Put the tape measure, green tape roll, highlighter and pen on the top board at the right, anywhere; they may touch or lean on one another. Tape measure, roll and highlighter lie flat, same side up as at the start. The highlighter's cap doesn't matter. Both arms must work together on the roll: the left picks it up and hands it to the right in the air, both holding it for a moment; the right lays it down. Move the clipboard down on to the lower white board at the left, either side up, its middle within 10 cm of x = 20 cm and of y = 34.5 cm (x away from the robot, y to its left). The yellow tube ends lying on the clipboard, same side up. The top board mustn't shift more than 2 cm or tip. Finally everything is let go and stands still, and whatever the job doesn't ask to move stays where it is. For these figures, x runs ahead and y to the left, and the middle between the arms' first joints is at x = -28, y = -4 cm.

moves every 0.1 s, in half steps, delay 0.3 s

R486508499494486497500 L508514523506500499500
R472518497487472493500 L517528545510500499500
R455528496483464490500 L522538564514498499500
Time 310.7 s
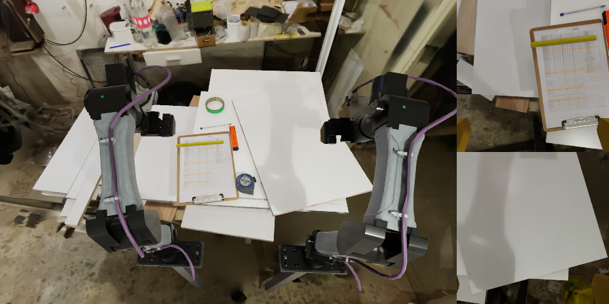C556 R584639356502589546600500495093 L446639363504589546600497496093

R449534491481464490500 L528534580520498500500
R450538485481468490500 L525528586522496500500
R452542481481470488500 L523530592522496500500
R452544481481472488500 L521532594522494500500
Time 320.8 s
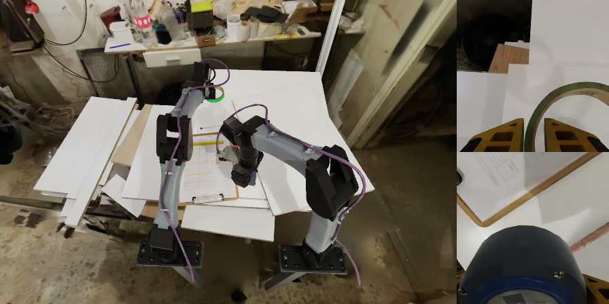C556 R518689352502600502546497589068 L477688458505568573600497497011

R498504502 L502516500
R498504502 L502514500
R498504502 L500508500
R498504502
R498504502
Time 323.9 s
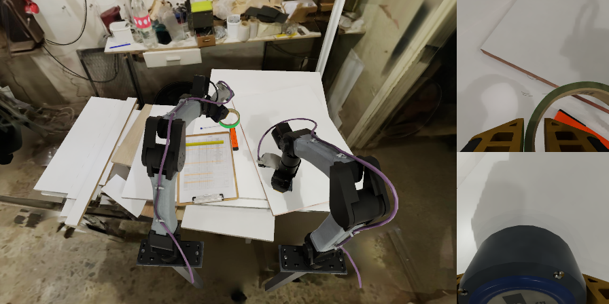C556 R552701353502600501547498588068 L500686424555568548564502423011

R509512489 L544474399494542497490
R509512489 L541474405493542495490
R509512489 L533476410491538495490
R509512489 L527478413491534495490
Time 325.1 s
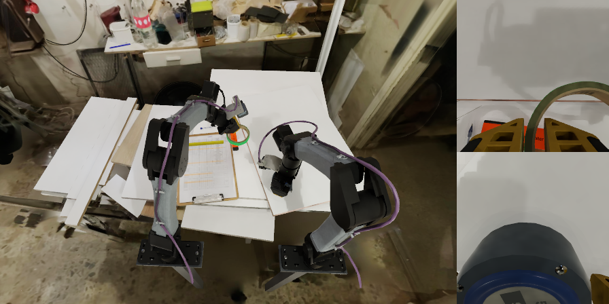C556 R553703352502600502546497589090 L513686404569569520524504403010

R498496500 L513488448485516495490
R498496500 L510492455485512495490
R498496500 L508490459485508493490
R498496500 L508492461485508493490
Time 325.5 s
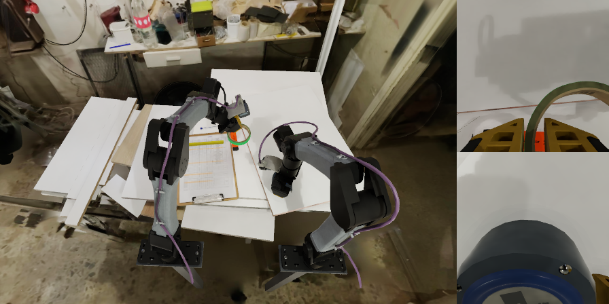C556 R553703352502600502545497589090 L514682402571569516515507401010

R498496500 L508492461483506494490
R498496500 L507494465485506495490
R498496502 L505494473490504497490
L502492482494502499490
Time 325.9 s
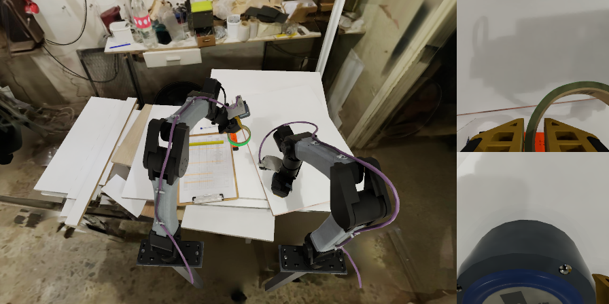C556 R553703352502600502545497589090 L515682401572569513513506401010

R500496502 L499492490
L498492496
L498492500
L498492500
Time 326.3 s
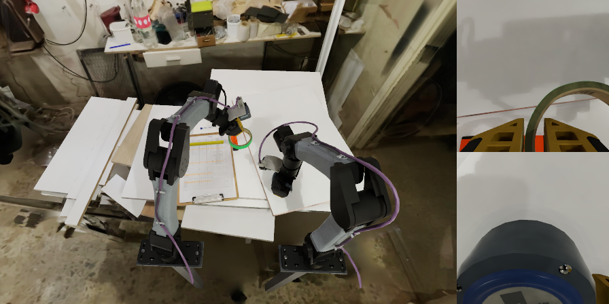C556 R553703352502600502545497589090 L516682397573568508511500401010

L498492502
L498492502
L498494502
hold
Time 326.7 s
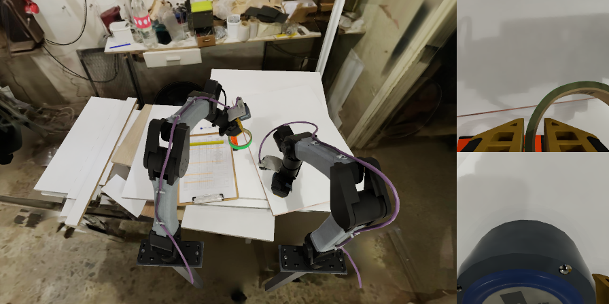C556 R553703352502600502545497589090 L516682397573568507510500401010

hold
hold
hold
R500472498
